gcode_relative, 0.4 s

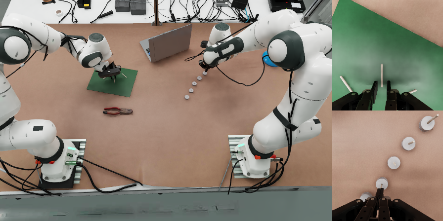R 517 -327 54, 0 0 -100, -1 -100 0, 3. L 495 287 17, 0 -1 -100, -24 97 0, 22. Camera -222 -25 1076, 40 -3 -91, -3 -100 2

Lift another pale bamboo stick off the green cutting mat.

T1 G91 G1 X0.2 Y0.0 Z-2.3 A0.0 B0.0 C0.0 S0.0
T2 G91 G1 X-0.8 Y0.5 Z-0.7 A0.0 B0.0 C-0.5 S20.6
